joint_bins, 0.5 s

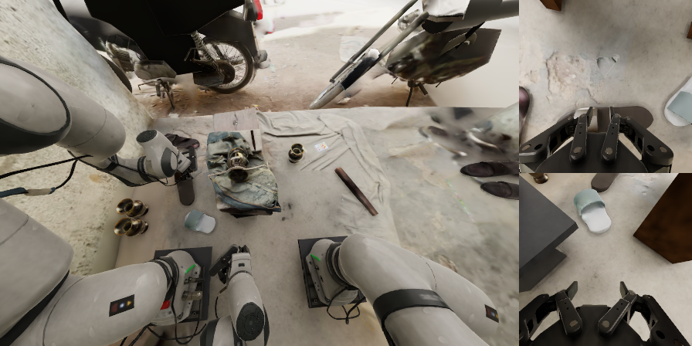R joints -28 -52 146 -136 122 177 -35, 30 100 87, 33 23 -91, 64 -77 3, 89. L joints 11 33 -5 -141 -3 173 89, 451 339 87, 0 -6 -100, -98 -17 1, 40. Camera 97 5 864, 40 -7 -91, -7 -100 5

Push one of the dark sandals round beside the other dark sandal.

128 128 128 128 128 128 128 254 120 157 129 146 128 139 122 115
